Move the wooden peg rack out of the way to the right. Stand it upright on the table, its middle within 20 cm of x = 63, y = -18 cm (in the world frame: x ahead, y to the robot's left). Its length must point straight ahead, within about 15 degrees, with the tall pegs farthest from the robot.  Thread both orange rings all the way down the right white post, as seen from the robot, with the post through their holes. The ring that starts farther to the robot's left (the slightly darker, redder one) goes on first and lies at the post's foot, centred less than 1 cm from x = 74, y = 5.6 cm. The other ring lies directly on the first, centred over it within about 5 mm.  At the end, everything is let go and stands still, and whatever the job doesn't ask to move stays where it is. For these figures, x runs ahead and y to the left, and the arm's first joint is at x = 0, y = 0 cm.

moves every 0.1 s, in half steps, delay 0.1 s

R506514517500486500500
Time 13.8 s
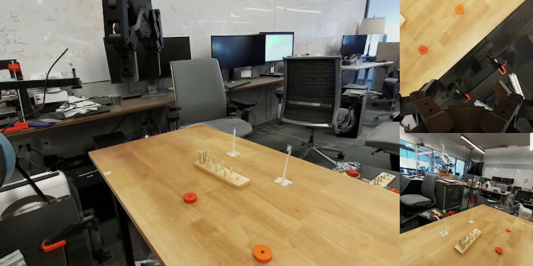C519 R480510341498600498485498401085

R514528534500472500500
R523552560500450500500
R528564573500438502500
R532578589500426502500
R535582592500422502500
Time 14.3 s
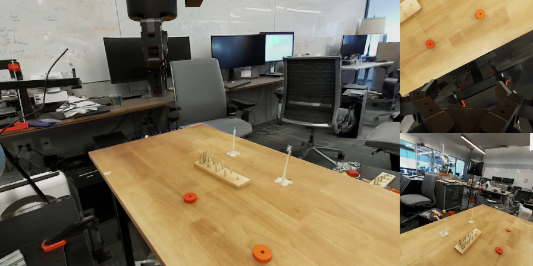C519 R485519352499600498517498401085

R536586596500420502500
R536586596500418502500
R536584598500418502500
R536584598500418502500
R536582598500420502500
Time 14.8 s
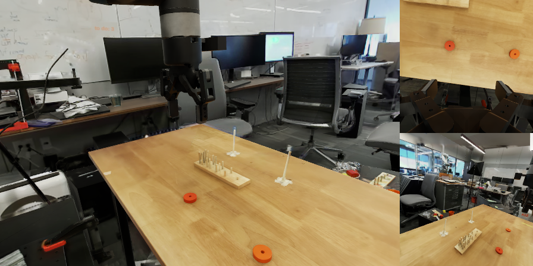C519 R494537374500600499572499431085

R536584598500420502500
R536582598500418502500
R536584598500418500500
R536584598500418500500
R536584598500420502500
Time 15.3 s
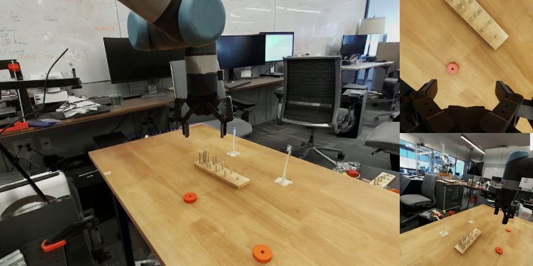C519 R503555397500600499599499488085

R535580594500422502500
R534578590500424502500
R527568578500434500500
R525562570500442502500
R517548553500456502500
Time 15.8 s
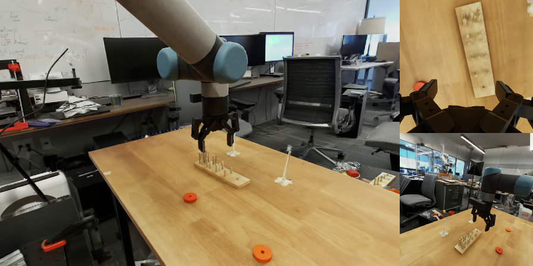C519 R512573418500600500587500548085

R515540544500462502500
R506522523500480500500
R500512510500490500500
R496504501
R496504499
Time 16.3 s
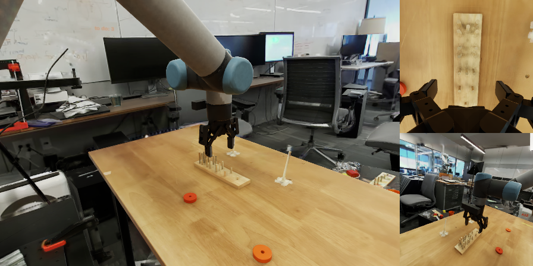C519 R514577424500600500578500562085

R496504499
R496504499
R498504499
R498504499
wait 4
R497522505
R494542510
R495558512
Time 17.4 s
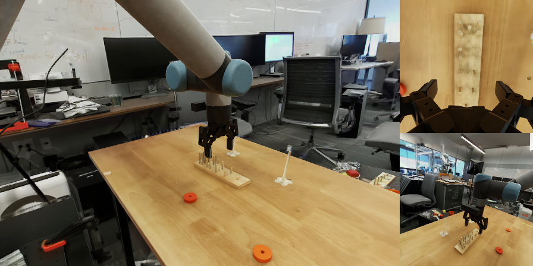C519 R514580424500600500578500562085

R496556507
R499550504
R499542502
R500530500
R498524500
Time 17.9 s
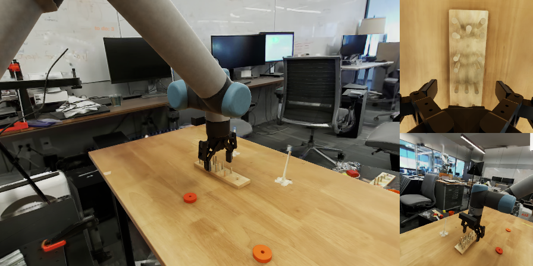C519 R513591426500600500578500562085

R500514500
R500506500
hold
hold
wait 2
R502500500500502500460
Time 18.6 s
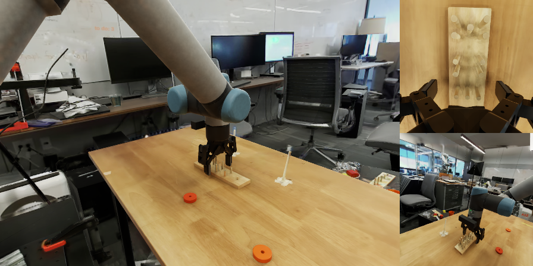C519 R513594426500600500578500563085

R502500500500502500460
R502500500500500500460
R500498500500500500460
R500500500500500500460
R500500500500500500460
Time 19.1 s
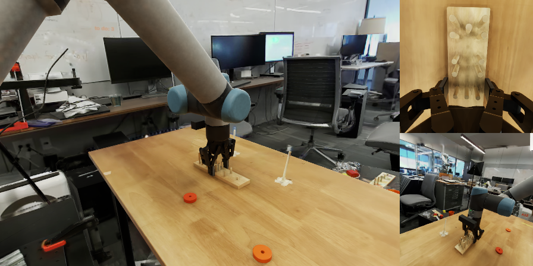C519 R513594426500600500578500562050

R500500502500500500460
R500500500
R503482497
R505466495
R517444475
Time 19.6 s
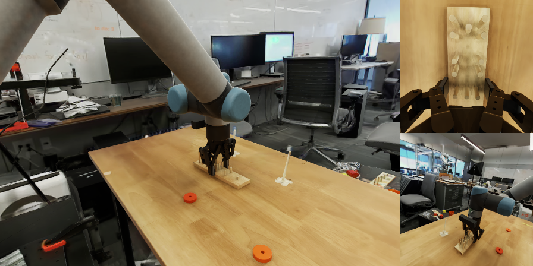C519 R513592425499600500579501562050

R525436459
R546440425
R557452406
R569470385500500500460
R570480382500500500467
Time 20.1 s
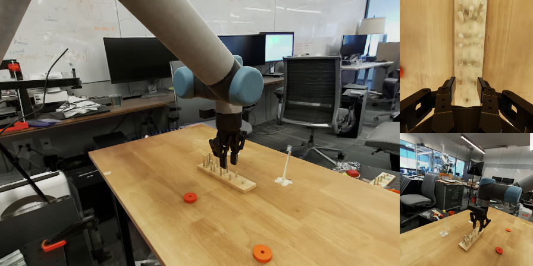C519 R522581411500600500579500562025

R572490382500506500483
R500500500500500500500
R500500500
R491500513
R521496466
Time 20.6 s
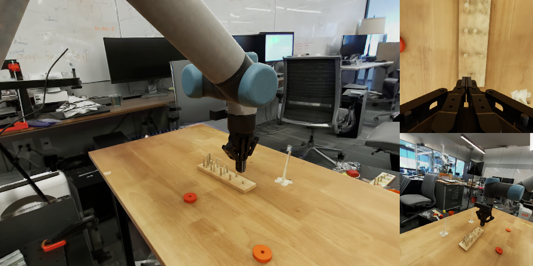C519 R528580400499600500579501562001

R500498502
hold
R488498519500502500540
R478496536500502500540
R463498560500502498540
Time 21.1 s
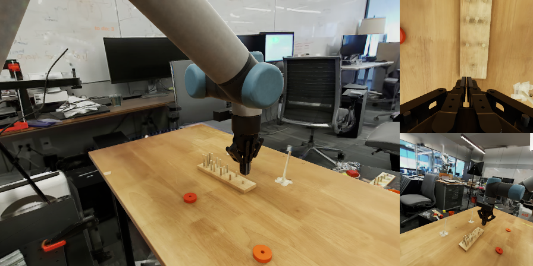C519 R528580400499600500579501561016

R458498572500500498540
R456500574500500500540
R459500570500500500540
R466502556500500500530
R470502546500500500516
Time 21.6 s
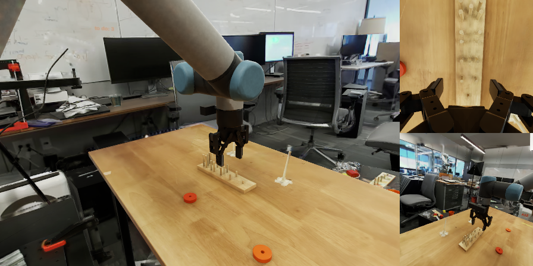C519 R520579414500600500579500561075

R485500524
R493502512
hold
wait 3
R498520507500498500500
R497540511
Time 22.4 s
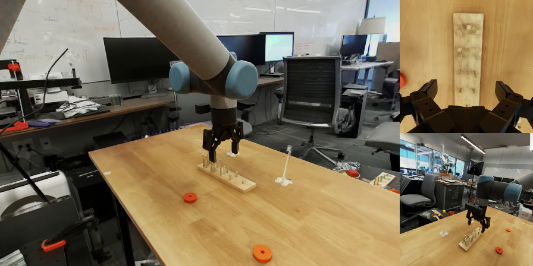C519 R517580418500600500579500561085

R497552511
R496552507
R497544503
R496540501
R498530500
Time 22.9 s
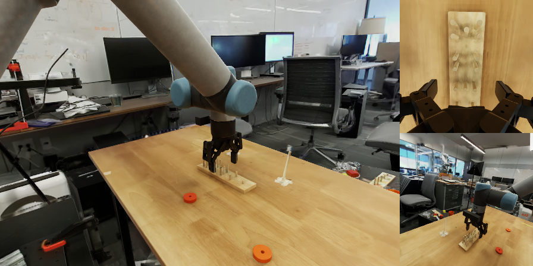C519 R517590420500600500579500562085

R498528499
R498516499
R498508499
hold
hold
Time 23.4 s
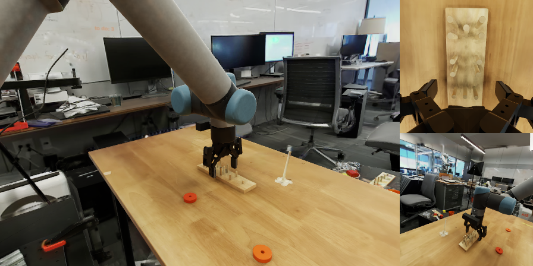C519 R516593420500600500579500562085

R500502500502500500460
R500502500502500500460
R500502500500500500460
R500500498500500500460
R500500500500500498460
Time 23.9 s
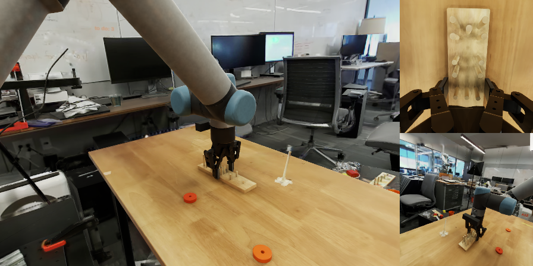C519 R516594420500600500579500562050

R500500500500500500460
R500500500500500500460
hold
hold
hold
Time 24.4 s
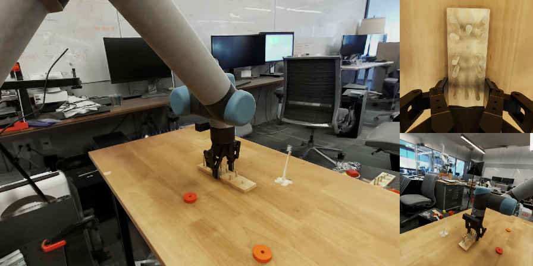C519 R516594420500600501579499562050

hold
R503484495
R504466493
R515444478
R525434465
R548438435
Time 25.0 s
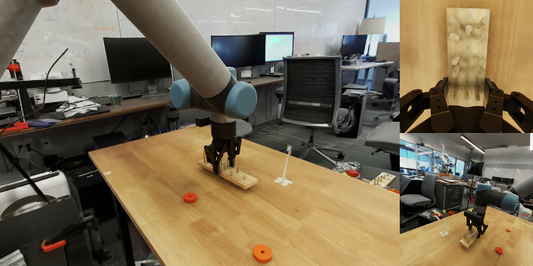C519 R518586417500600500579500562050

R563450413
R575468393
R578478389
R576488389500508500490
R575490393500516500490
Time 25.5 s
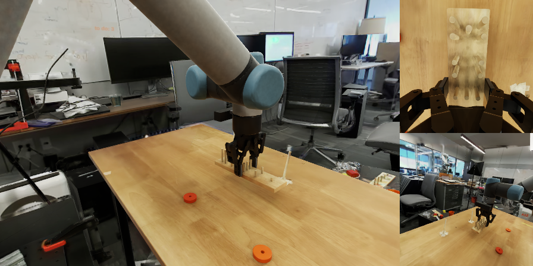C519 R532580397500600500579500561050

R565494404500544500490
R561494413500564498490
R556496418500580498490
R558496418500578498490
R560498418500578500490
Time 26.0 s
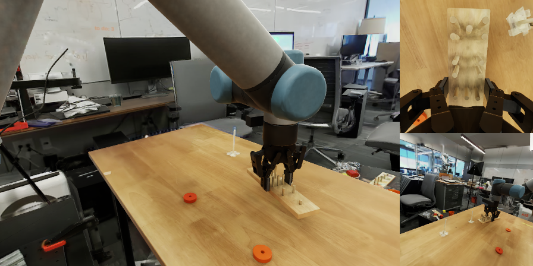C519 R546580376500600500597500524050

R560500418500578500490
R560500418500580500490
R558502418500580500490
R560504418500580500490
R558508418500578500490
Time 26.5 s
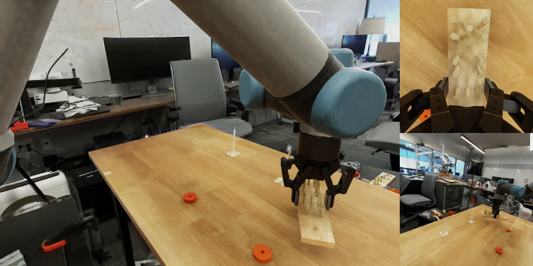C519 R559581357500600500593500463050

R557514422500576498490
R552520426500574498490
R543528440500558500490
R536532452502546500490
R524532472500522500490
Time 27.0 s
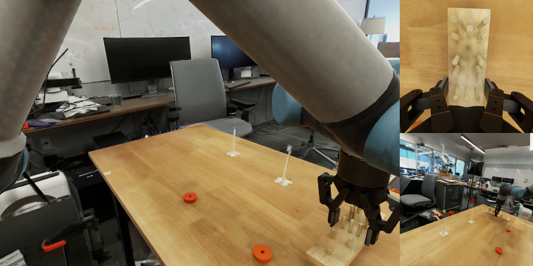C519 R570585341500600500560500420050

R518530479500510498490
R510526489
R508524492
R505520497
R505516497
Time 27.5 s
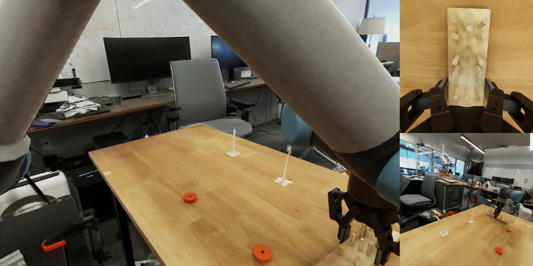C519 R573593338500600500554500416050

R503508497
R503502497
hold
hold
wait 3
R502500500500500500515
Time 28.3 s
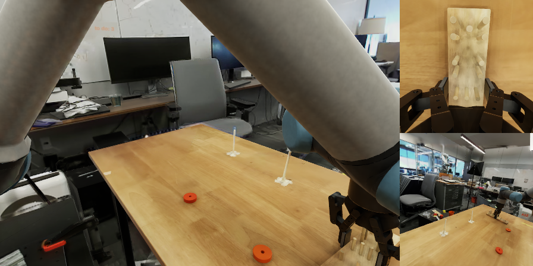C519 R573594337500600500554500416050

R502500500500500500515
R502500500500500500515
R500500500500500500508
hold
hold
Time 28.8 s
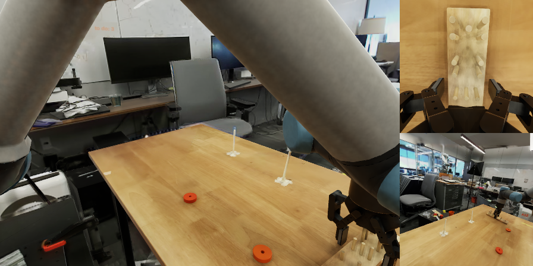C519 R573594337500600500554500416065

R500476500
R500454500
R498420500
R499402502
R465402525502504493500
R433414547503508489500
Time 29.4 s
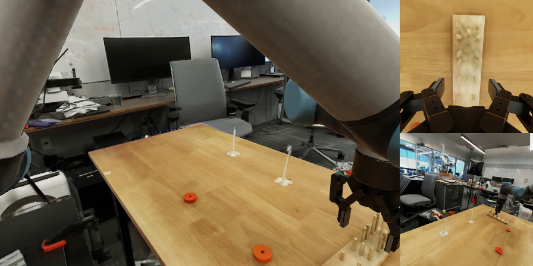C519 R572581338500600500554500416065

R396450571506514484500
R387474577507518480500
R376494583509520477500
R376494583509518477500
R376494583507518480500
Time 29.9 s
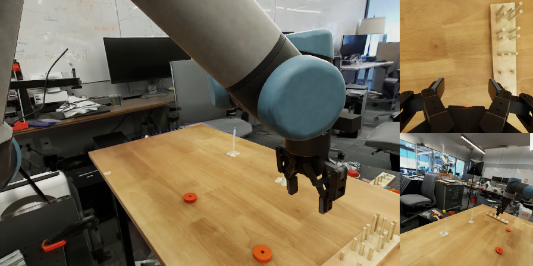C519 R546573355516599505542498409065

R376494583507518478500
R378498583507518478500
R376502582509518477500
R379514579509518479500
R381524576509518479500
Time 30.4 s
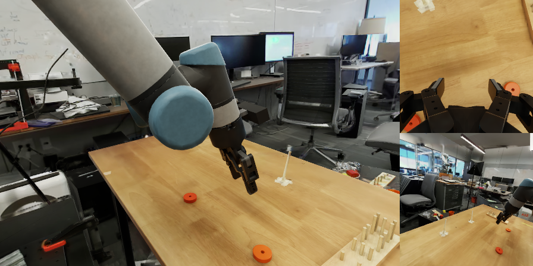C519 R521573371531595507529497404065

R393532569507516480500
R402534563506516482500
R418532553504514485500
R427530546505512488500
R442522534504508491500
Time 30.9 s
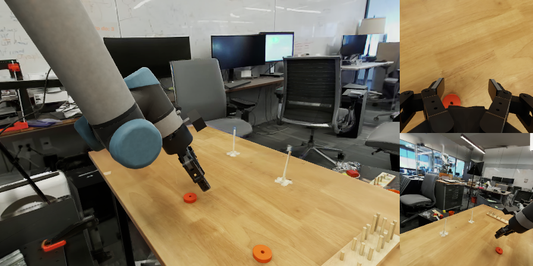C519 R499580386546589507517499401065

R451518528502506493500
R473510515
R485506508
hold
hold
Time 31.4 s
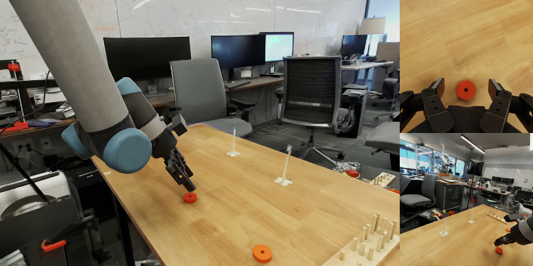C519 R492583391550587506513500401065

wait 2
R498514499
R500528498
R500536498
R500532500
R500526500
R500524500
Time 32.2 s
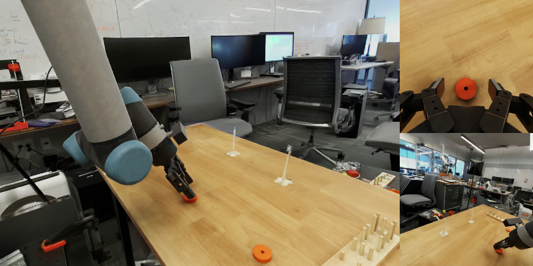C519 R492589390549587506513500401065

R500518502
R500516502
R502508501
hold
hold
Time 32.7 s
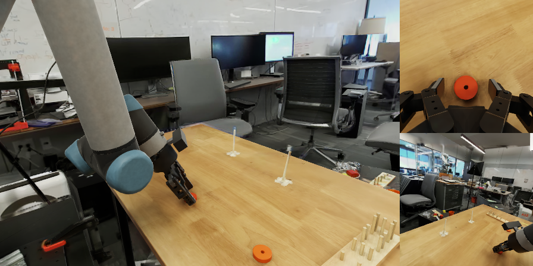C519 R492593390549587506513500401065

hold
R502498501502500500460
R500498502502500500460
R500500500500500500460
R500500500500500500460
